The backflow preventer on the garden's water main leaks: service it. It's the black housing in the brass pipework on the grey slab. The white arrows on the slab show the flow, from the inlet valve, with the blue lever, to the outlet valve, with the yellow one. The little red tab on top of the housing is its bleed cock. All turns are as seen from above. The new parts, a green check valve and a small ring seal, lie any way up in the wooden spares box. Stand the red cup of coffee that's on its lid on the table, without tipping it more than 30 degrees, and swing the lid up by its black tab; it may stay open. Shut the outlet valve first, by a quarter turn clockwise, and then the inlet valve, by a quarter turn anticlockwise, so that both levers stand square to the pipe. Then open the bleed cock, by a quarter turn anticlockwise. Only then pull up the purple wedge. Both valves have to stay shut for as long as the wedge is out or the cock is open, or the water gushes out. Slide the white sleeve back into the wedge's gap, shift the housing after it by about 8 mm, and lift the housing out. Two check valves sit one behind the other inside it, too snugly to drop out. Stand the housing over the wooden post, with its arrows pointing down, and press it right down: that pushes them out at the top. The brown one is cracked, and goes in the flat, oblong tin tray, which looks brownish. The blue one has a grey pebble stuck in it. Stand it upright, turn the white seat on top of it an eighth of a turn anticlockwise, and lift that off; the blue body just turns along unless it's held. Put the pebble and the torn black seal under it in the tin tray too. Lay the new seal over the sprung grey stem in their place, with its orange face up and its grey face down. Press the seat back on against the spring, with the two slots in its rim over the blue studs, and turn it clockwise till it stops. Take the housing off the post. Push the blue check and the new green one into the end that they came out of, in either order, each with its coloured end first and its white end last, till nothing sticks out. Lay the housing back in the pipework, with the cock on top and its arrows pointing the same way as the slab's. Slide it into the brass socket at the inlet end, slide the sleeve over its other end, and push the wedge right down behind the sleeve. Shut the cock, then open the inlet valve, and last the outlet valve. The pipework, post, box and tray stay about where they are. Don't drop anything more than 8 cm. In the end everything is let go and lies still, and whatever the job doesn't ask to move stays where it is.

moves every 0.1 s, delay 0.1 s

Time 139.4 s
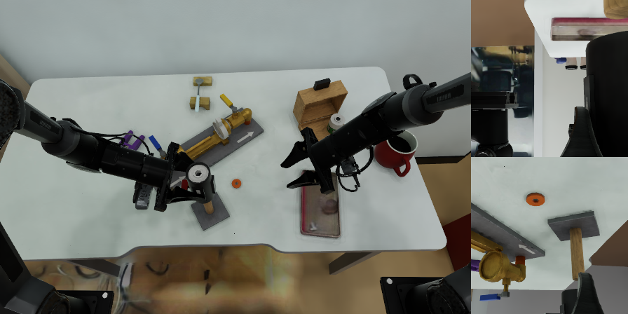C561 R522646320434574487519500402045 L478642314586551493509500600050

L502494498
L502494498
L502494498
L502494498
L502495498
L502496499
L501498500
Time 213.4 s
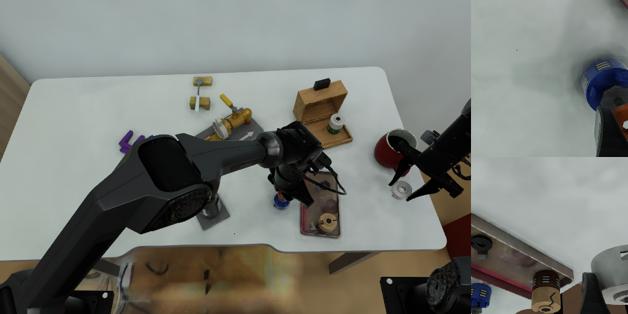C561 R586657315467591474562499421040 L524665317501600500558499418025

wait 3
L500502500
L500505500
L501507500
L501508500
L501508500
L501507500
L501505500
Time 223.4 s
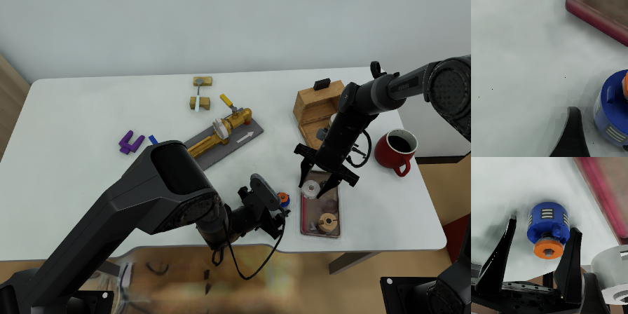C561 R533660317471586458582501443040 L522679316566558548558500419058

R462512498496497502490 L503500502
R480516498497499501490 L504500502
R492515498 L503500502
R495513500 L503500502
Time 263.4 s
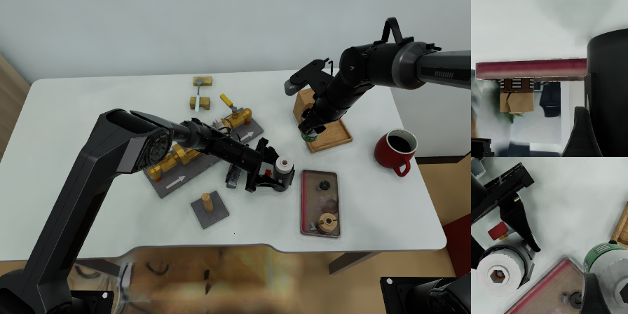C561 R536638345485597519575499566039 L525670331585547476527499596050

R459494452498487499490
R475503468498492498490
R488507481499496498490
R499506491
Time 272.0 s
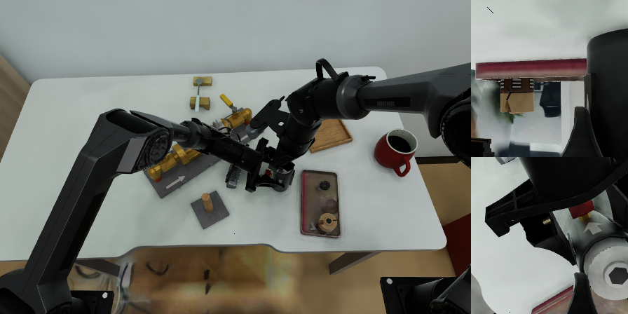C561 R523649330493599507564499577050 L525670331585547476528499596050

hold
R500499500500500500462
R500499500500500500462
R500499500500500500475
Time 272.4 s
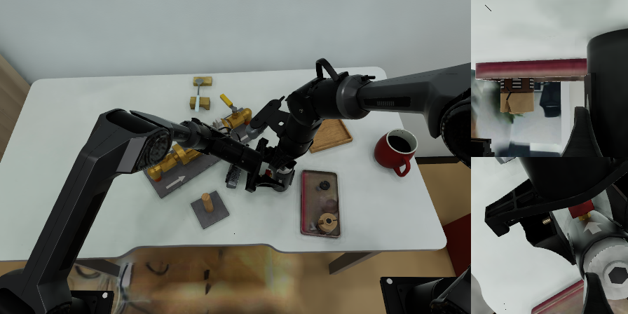C561 R523649330493599507564499577028 L525670331585547476528499596050

R500499500500500500493
hold
hold
hold
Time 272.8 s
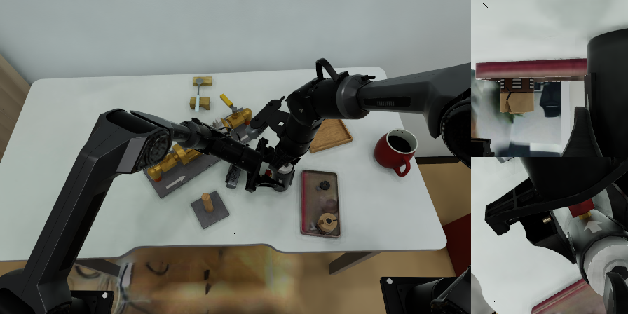C561 R523649330493600507564499577012 L525670331585547476528499596050

hold
R499500501
R500505501
R500510500
R500517499
R501522499
R502523498
R502522498
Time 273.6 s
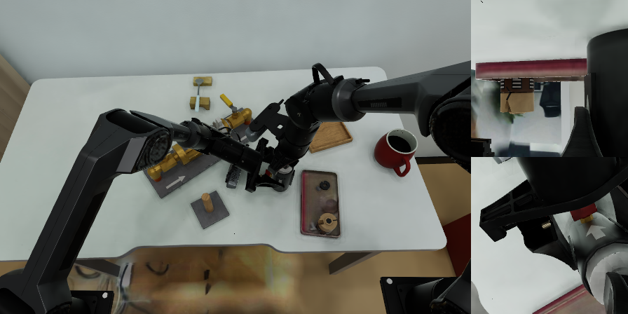C561 R523653330493600507564499577012 L525670331585547476528499596050

R502517497
R503513497
R503509497
R503507497
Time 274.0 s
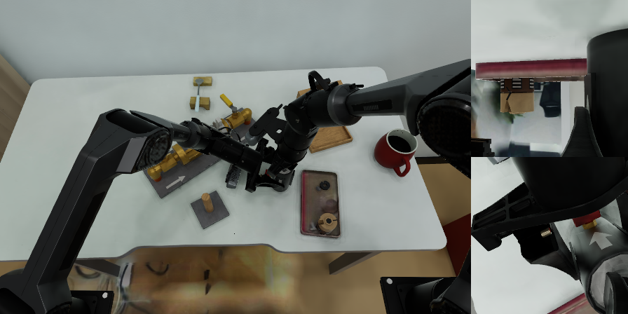C561 R523656330493599508564499577012 L525670331585547476528499596050

R503506496
R503506497
R503506497
R503506496
R503506496
R503506497
R503506497
R503506496
R503506496
R503506497
R503506497
R503506497
R503506496
R503506496
R503506497
R503506497
R503505497
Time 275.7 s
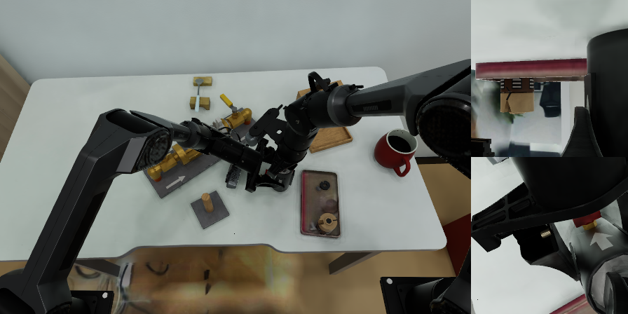C561 R523656330493599508564499577012 L525670331585547476528499596050

R503505497
R503505497
R503505497
R503505497
R503505497
R502500497
R502495497
R502482497
R502469497
R510453496502505501500
R517442496505509503500
R531439492509517505500 L500491500
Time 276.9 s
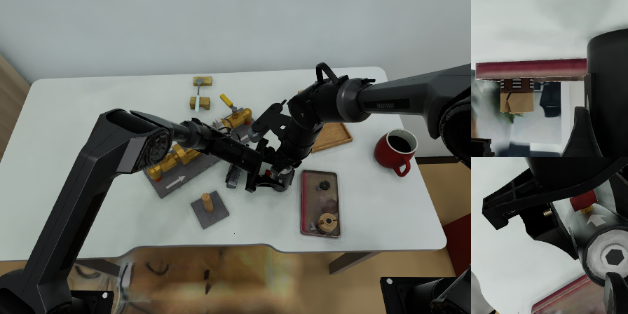C561 R525648328494600507565499576012 L525670331585547476528499596050

R545442489511523506500 L500482499
R553445487513527507500 L500465499
R555445487514528508500 L501447499
R554445487514528508500 L503431500
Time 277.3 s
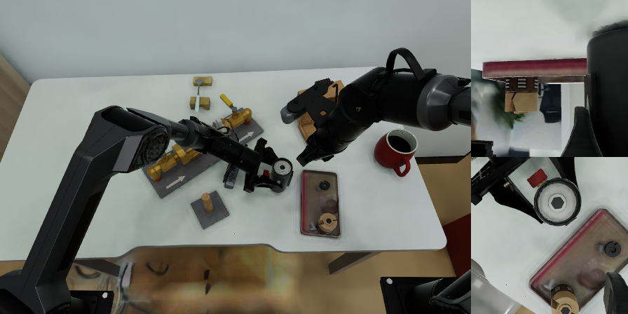C561 R538630325491597521582495558012 L523668330583550476528500596050

R554445486514528508500 L505424501500500497490
R555445485514528508500 L503427500500502497490
R556445484513528507500 L501431499501504497490
R555446483513527507500 L492448502510512499490
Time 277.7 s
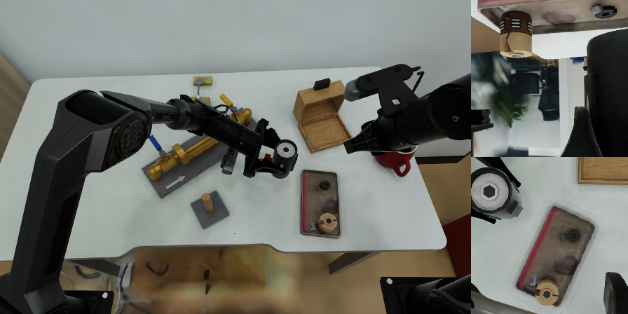C561 R556613321492592539596496529012 L524649332583551478527498596050

R554446482513527507500 L483463506519519501490
R542455485511522507500 L474477513528526503490
R531462489510516506500 L469484518533530504490
R515475495507508504500 L467486520536532504490
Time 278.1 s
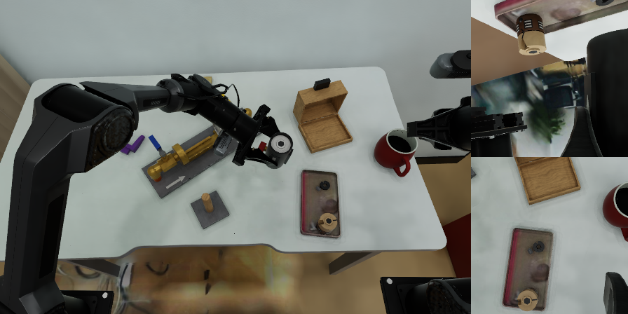C561 R573599316500586551600500499012 L518642333575559471548482586050

R505484498504503502500 L466487521536532504490
R500489500503500501500 L467487520536533504490
R499491501 L468487520537533504490
R499491501 L468487522537533504490
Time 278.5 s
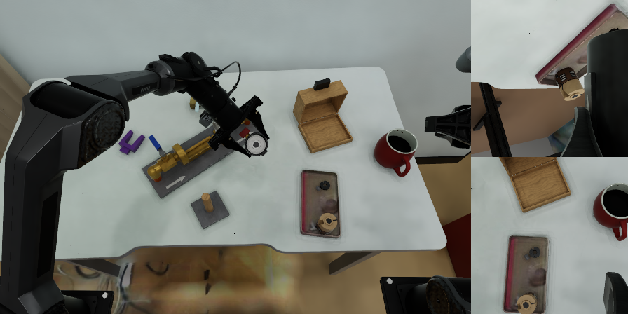C561 R575596315501585553600502494012 L506643339560575472575460552050

R499491501 L468487524537533504490
R499491501 L468488526538532504490
R499491501 L467489527539531504490
R499491501 L466491526539531505490
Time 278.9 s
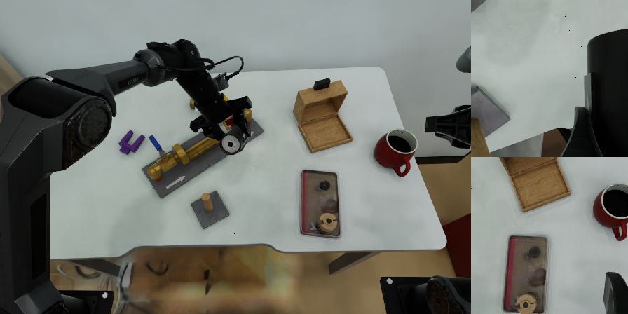C561 R575596315501585553600502495012 L496642344546587483589454503050

R499491501 L467492526539531505490
R499491501 L467492527539532506490
R498491501 L467491529539532505490
R499492501 L467490529539531505490
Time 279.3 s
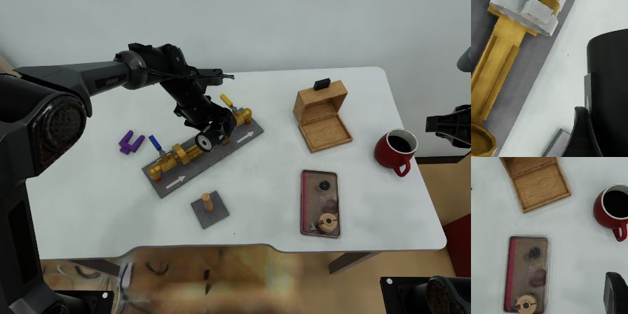C561 R575595315501584554600503495012 L485643349538593502583467455050

R499494501 L468489529539530505490
R499496500 L475495526532523504490
R499497500 L483501522525517502490
R499497500 L492503516516509500490
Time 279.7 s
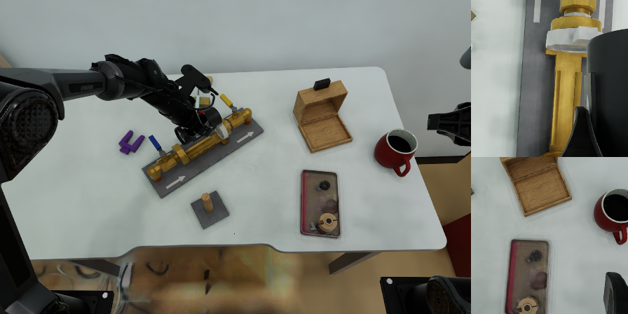C561 R575594316501584555600503495012 L474646354537591521563493422050

R499497500 L498504512510503499490
R499497500 L500501509505499499490
R499497500 L501497508503498498490
R499497500 L501493507503498498490
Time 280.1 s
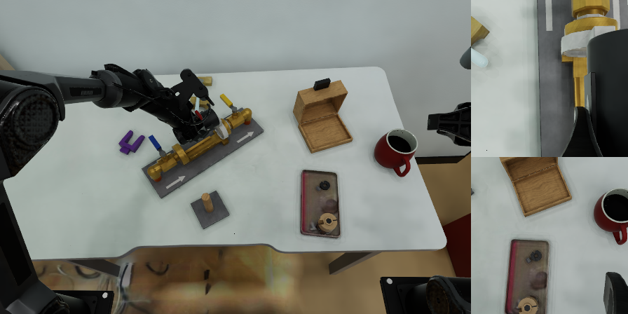C561 R575594316501584555600503495012 L473649356538589526557500418050

R499498500 L501492507503498498490
L500492507503498498490
L500492507503498498490
L500492507502498499490
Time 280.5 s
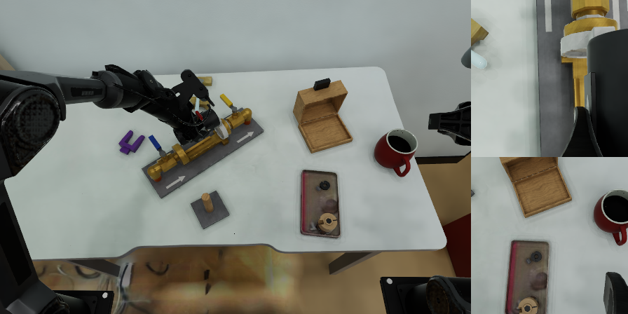C561 R575594316501583555600503495012 L473649356538589526557500418050

L500492507502497499490
L500491507502497498490
L500491507503498498490
L500491507503498499490
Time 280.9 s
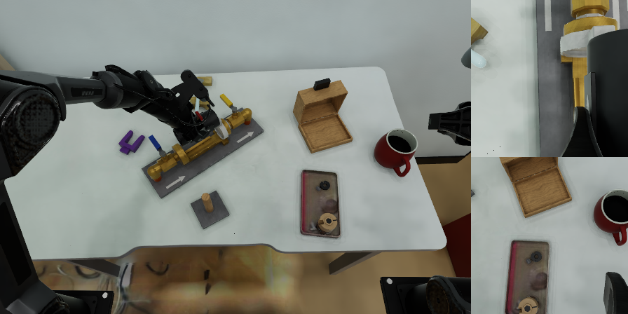C561 R575594316501583555600503495012 L473649356538589526557500418050

L500491508503498499490
L500491507502497498490
L500491507502498499490
L500491507503498499490
L500491507503498498490
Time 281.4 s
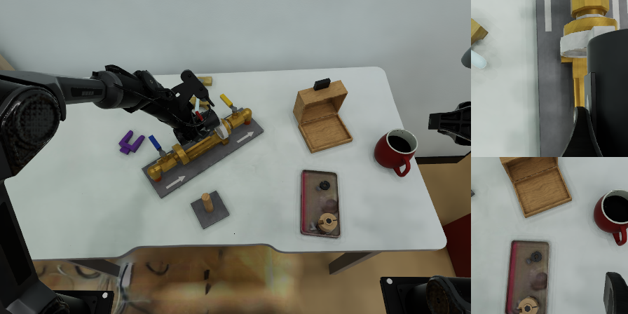C561 R575594316501583555600503495012 L473649356538589526557500418050

L501491507503498498490
L500491507502498499490
L500491507502497499490
L500491507502497499490
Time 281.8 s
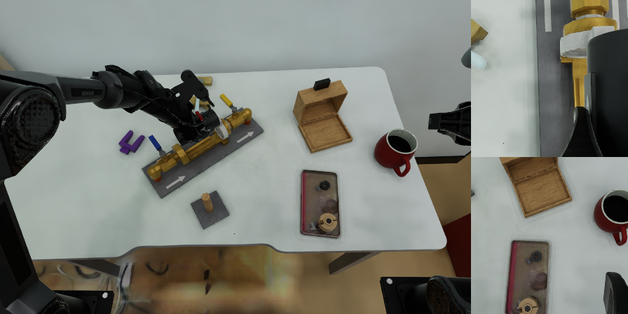C561 R575594316501583555600503495012 L473649356538589526557500418050

L501491508503498498490
L501491508503498498490
L501491508503498498490
L501491507503498498490
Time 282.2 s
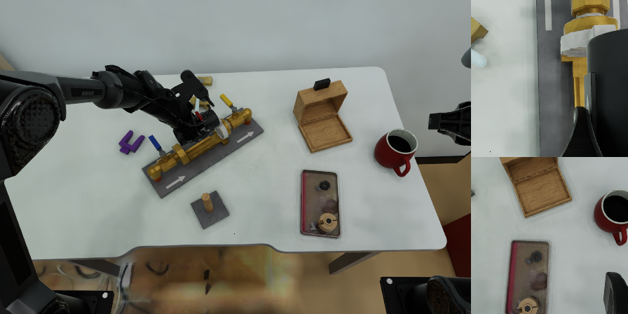C561 R575594316501583555600503495012 L473649356538589526557500418050

L501491508503498499490
L500491507503498499490
L500491507502498498490
L500491507503498499490
L500491507503498499490
L500491507502498498490
L501491507502498499490
L500491507502498499490
L501493508503498499490
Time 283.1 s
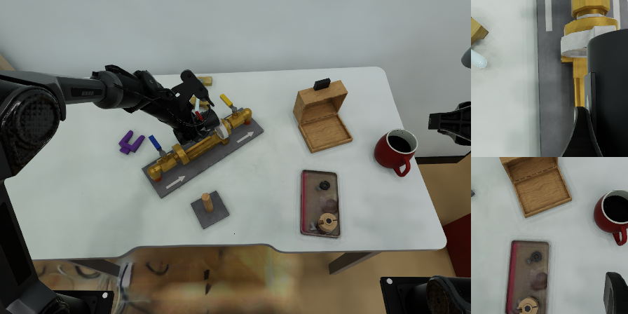C561 R575594316500583555600503495012 L473649356538589526557500418050

L501494509503498498490
L501499510503498499490
L502502511503498499490
L501501512503498498490
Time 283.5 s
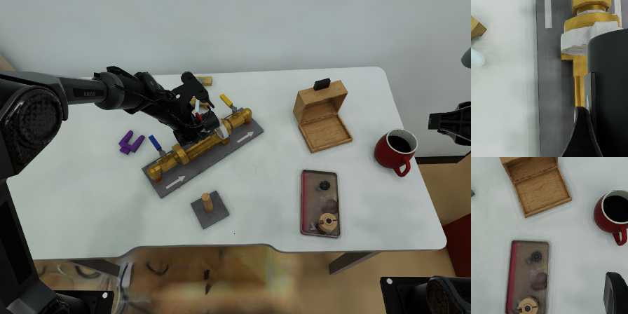C561 R575594316500583555600503495012 L473651356537589526557500418050

L502498512503498498490
L502493512504498498490
L502490513504497498490
L502488513505497498490
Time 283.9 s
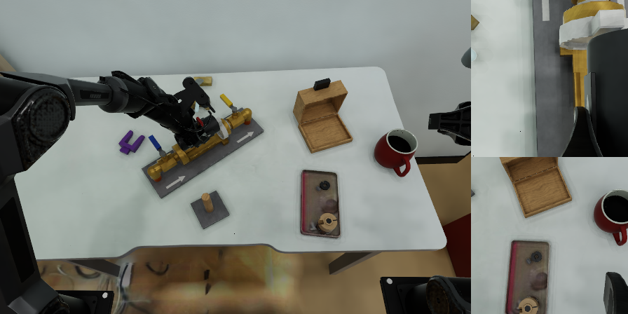C561 R575594316500583555600503495012 L472655356537589525557499418050

L502488512504498498490
L502488512504498498490
L502488511504498498490
L502488511504498498490
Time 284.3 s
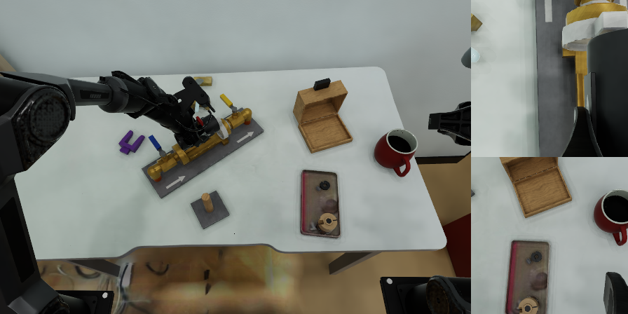C561 R575594316500583555600503495012 L472655356537589525557500418050

L502488511504498498490
L502488511504498498490
L502488511504498498490
L502489510503498498490
L502490509503498498490
L502490509503498498490
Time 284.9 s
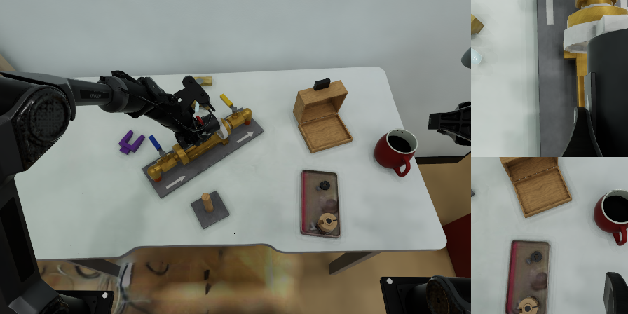C561 R575594316500583555600503495012 L473654356537589526557500418050

L501490508503498498490
L501490508503499499490
L501491508503499499490
L501491508503498499490
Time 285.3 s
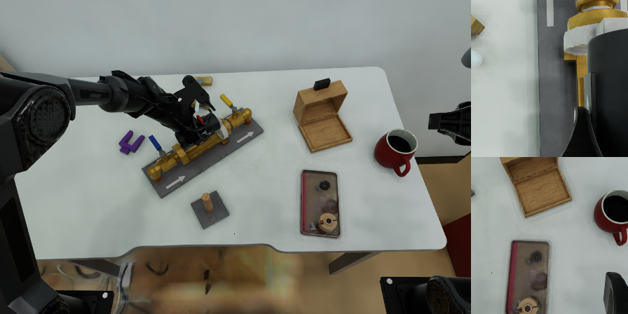C561 R575594316500583555600503495012 L473654357538589526558500418050

L501491508503499499490
L501491508503499499490
L501491508503499499490
L501491508502499499490
L501491508503499499490
L501491507503499499490
L500492506
L500492507
L500492507
L500492506
L500494507
L500496507
L500502508
L500509508
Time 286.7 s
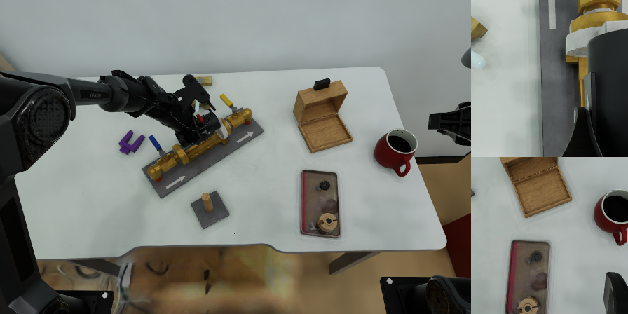C561 R575594316500583555600503495012 L473654357538589527557501418050

L500514508
L500516508
L500516508502498499490
L500516508502498499490
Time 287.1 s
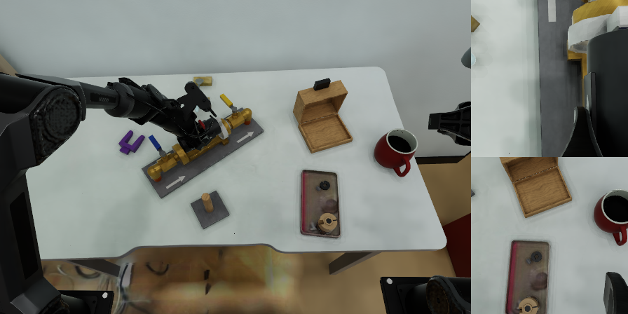C561 R575594316500583555600503495012 L473661357538589527557500418050

L500515508
L500513508
L501508508502498498490
L501504509502498498490
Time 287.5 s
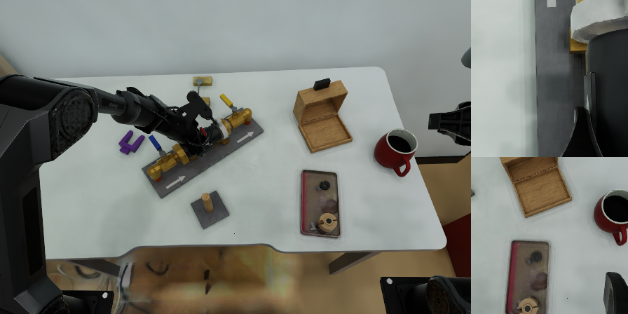C561 R575594316500583555600503495012 L473668357537589527558501418050

L501500507
L501498507
L500498506
L500498506
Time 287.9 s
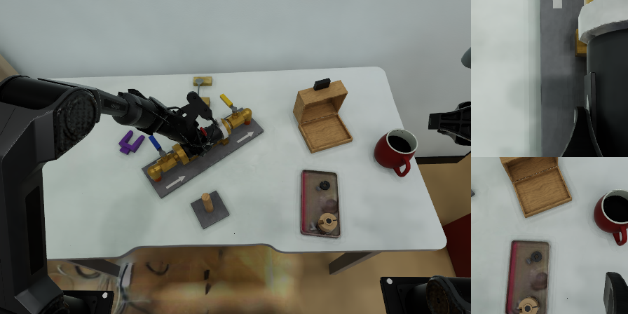C561 R575594316500583555600503495012 L473669358538588528558501419050

L500498506
L500498505
L500498506
L500498505
L500498505
L500498505
L500498505
L500498505
L500498505
L499498505
L500498505
L499498505
L499498505
L499498505
L500498505
L500498505
L499498505
L499498504
L499498504
L499498504
L499498504
L499498504
L499498504
L498498503
L497498502
L494498499
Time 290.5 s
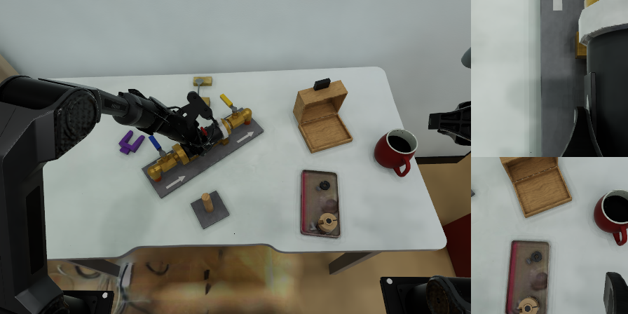C561 R575594316500583555600503495012 L473669358538588528559501419050

L491499496
L488499494
L486499492
L487500492
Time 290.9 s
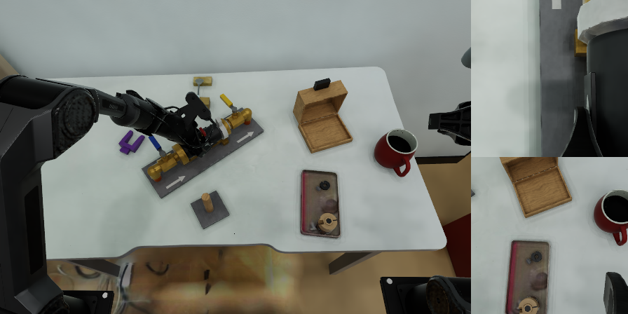C561 R575594316500583555600503495012 L472669358540587529558500419050

L489499494
L492499496
L493499497
L493499497
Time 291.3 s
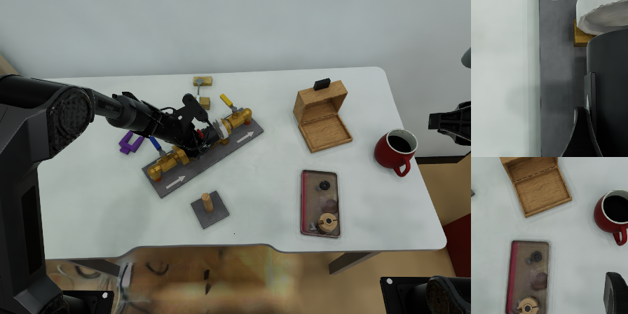C561 R575594316500583555600503495012 L471668357540587529558500418050

L493499497
L493499497
L493499497
L493499497
L493500497
L493500497
L493500497
L493500497
L493500497
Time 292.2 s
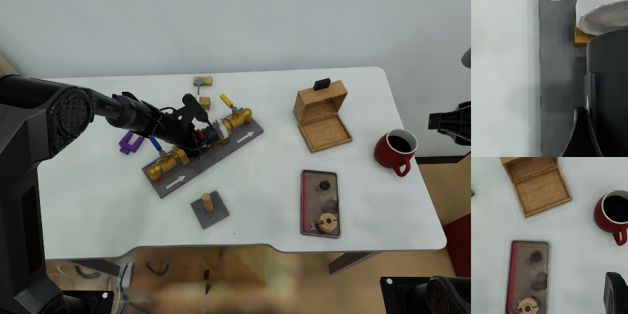C561 R575594316500583555600503495012 L471668357540587529558501418050

L493500497
L493500497
L495500497499500501514
L496500498499500501510
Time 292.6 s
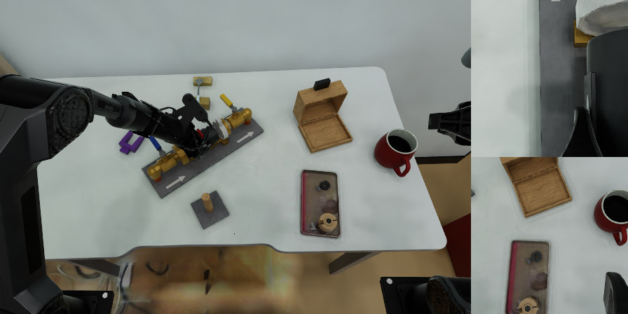C561 R575594316500583555600503495012 L471668357540587529558501418050

L496498498499499501509
L501497498
L502485498500500500500
L504474498
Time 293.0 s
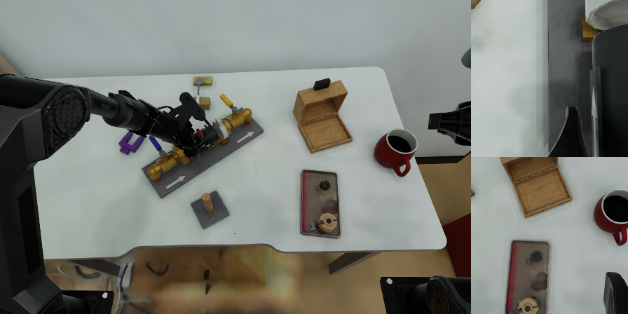C561 R575594316500583555600503495012 L469667357539587530559501419059

L507461501
L511454503
L523458511
L537467518497501500500
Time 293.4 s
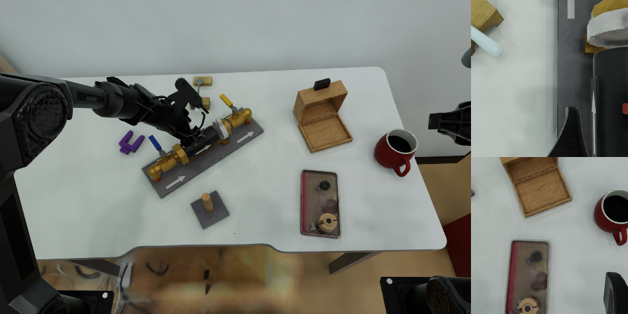C561 R575594316500583555600503495012 L469655359538587532560503420060

L539485516496501500500
L534501511496501501500
L521511502496501501500
L513512497496501501500
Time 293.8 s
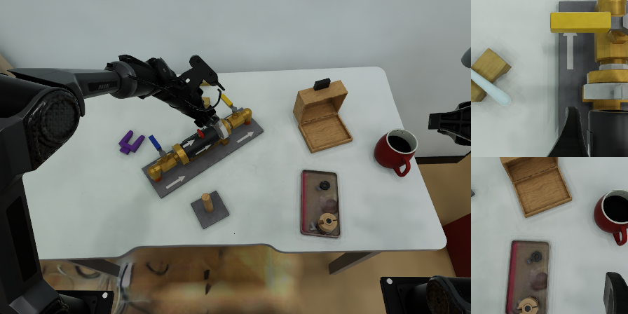C561 R575594316500583555600503495012 L479648366538587532560503420060

L509507495497501500500
L508504496
L508504496
L508504496
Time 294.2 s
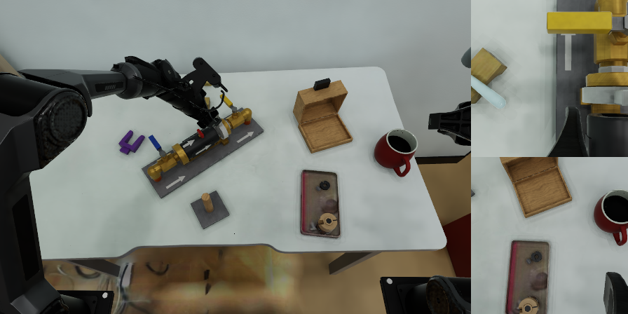C561 R575594316500583555600503495012 L479649366538587531560502420060

L508504496
L508504496
L506503496
L504502497
L502501499
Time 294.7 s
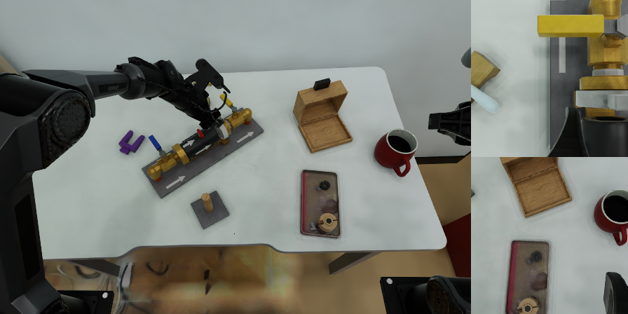C561 R575594316500583555600503495012 L481650366538588529559501420060

hold
hold
hold
hold
L502504500500500501476
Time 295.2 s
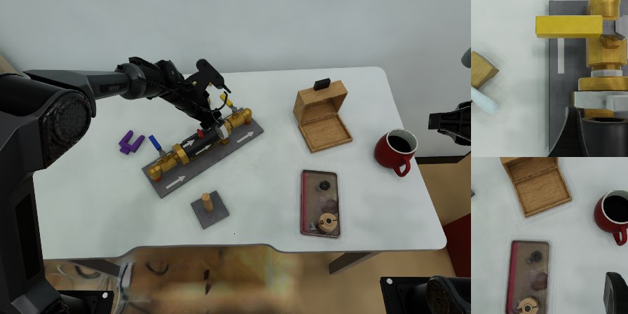C561 R575594316500583555600503495012 L481650366538588529559501420060

L503507500500501501476
L506513502500501500486
L508518503
L508517504
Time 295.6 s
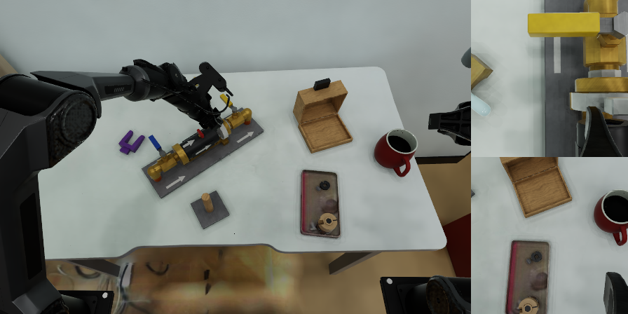C561 R575594316500583555600503495012 L482653365538589527559500419036

L508513505
L505505505
L503500505
L501498505
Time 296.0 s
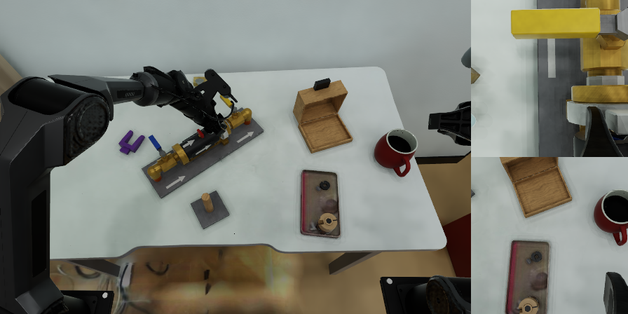C561 R575594316500583555600503495012 L484658365538589526558499419036

L501498504
L501498504
L500498504
L500499503
L500499503
L500498503
L500499503
L500499503
L500499503
L500499503
L500499503
L500499502
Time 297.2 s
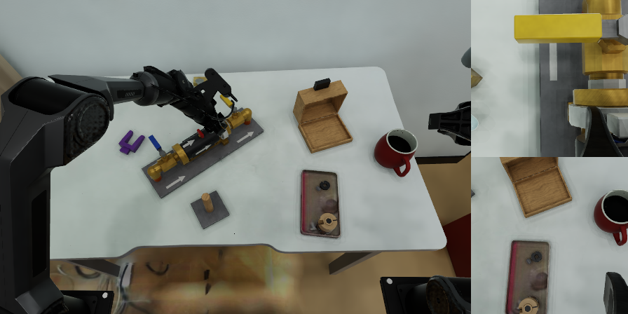C561 R575594316500583555600503495012 L485658366538588527558500419036

hold
hold
L500500501500500500464
L500500501500500500464
